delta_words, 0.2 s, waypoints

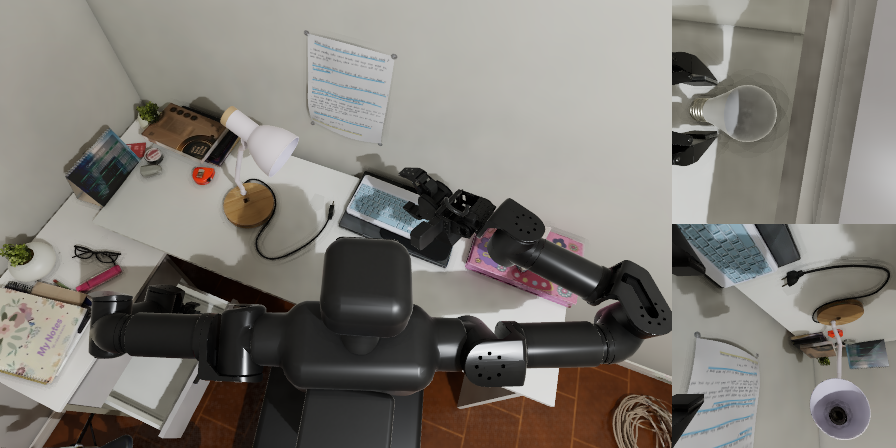R 172 847 559, -69 35 64, -23 -93 28, 101. L -474 1389 334, 0 100 0, -25 0 -97, 46. Camera 1064, 1 88 47, 100 -1 0

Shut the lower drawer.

R right 0 open 1 L up 7 tipaway 0 open 1
